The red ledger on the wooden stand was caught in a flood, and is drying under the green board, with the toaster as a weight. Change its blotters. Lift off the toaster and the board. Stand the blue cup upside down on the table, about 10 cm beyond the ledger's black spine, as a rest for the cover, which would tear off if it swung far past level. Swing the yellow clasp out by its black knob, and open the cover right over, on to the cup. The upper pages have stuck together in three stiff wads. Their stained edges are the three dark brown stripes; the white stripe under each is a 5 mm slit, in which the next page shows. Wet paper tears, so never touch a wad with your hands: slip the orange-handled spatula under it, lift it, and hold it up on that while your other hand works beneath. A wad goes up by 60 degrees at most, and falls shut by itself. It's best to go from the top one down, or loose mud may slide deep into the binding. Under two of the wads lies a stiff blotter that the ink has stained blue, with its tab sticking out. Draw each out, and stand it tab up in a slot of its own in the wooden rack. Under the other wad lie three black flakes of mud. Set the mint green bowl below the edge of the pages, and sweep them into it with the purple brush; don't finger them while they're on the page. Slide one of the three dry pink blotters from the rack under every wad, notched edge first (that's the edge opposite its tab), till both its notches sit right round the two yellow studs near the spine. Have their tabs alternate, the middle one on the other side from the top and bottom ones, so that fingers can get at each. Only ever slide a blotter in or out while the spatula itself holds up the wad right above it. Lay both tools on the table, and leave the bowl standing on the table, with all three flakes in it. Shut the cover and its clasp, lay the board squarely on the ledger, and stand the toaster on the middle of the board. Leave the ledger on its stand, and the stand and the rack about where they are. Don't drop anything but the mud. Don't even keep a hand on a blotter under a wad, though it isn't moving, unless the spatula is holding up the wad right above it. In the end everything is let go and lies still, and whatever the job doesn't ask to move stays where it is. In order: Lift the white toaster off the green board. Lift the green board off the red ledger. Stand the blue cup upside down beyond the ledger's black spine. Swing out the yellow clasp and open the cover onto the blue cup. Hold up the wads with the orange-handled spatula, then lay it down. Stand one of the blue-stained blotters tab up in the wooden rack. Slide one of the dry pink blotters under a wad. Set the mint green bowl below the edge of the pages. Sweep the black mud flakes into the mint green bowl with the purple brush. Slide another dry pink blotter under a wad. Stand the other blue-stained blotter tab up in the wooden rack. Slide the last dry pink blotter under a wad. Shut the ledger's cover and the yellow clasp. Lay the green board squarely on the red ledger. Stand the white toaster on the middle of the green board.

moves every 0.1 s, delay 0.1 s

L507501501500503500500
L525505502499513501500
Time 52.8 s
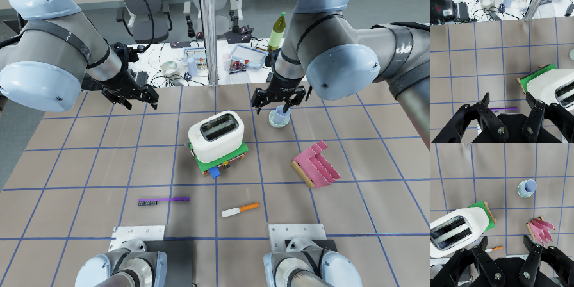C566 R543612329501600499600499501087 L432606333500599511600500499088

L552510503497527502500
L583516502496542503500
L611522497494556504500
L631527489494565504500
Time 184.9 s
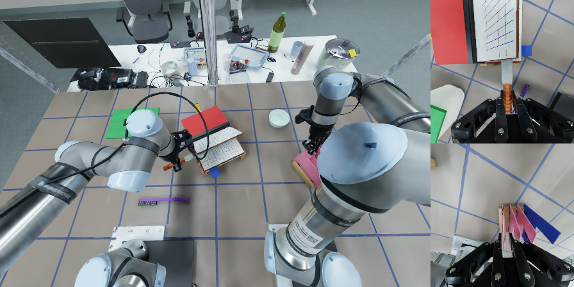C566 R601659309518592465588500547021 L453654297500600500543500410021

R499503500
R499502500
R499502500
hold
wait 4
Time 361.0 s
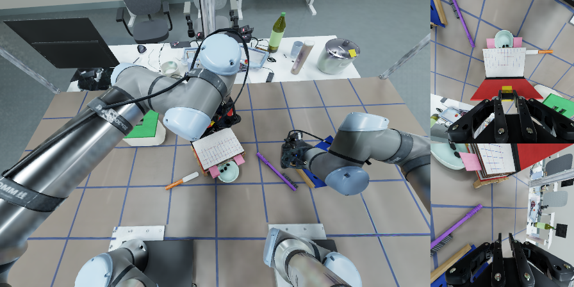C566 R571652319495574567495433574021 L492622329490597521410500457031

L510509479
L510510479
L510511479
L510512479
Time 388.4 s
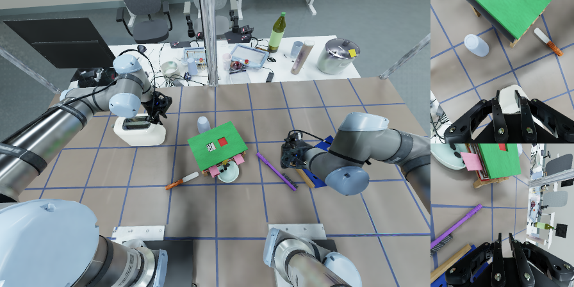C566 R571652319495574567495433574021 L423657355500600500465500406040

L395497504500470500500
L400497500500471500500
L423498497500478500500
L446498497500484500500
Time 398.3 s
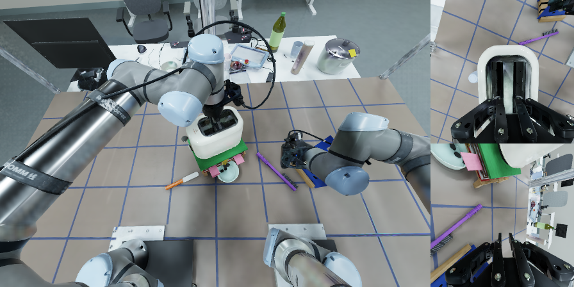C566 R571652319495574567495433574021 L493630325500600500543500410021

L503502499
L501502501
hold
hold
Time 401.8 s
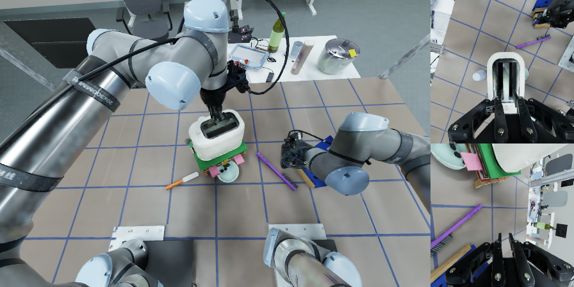C566 R571652319495574567495433574021 L495615325500600500543500410029

hold
hold
hold
hold
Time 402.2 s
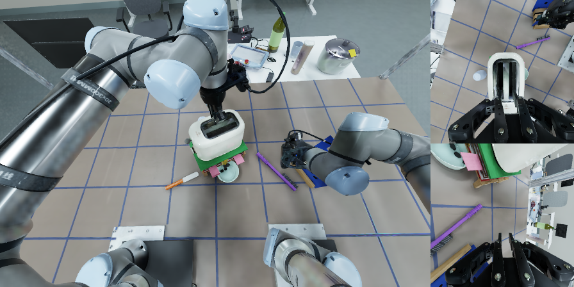C566 R571652319495574567495433574021 L495614325500600500543500410029

hold
hold
hold
hold
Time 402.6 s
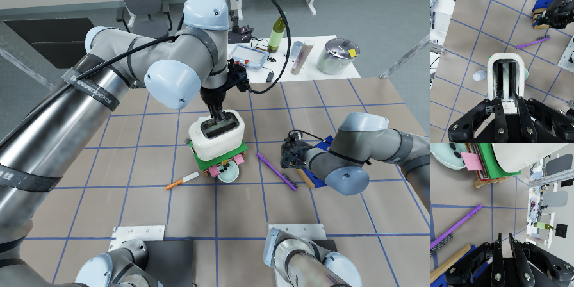C566 R571652319495574567495433574021 L495614325500600500543500410029

hold
hold
hold
hold
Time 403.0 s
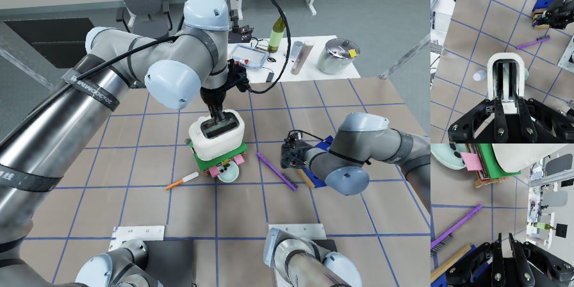C566 R571652319495574567495433574021 L495614325500600500543500410029

hold
hold
hold
hold
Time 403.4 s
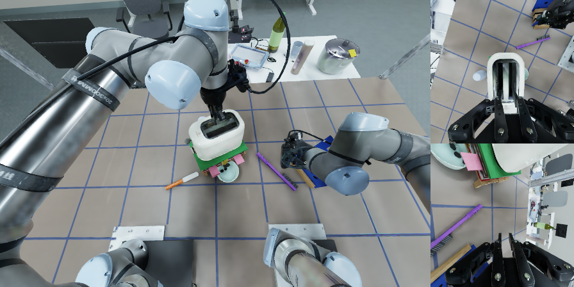C566 R571652319495574567495433574021 L495614325500600500543500410029

done
